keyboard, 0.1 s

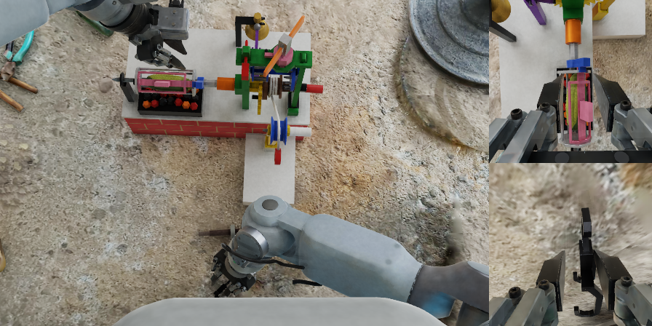R -53 1177 45, -33 89 -32, 70 1 -71, 27. L -109 878 422, 40 92 0, -4 2 -100, 27. Camera 1201, 0 97 26, 100 0 0

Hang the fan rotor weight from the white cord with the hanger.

R> x27
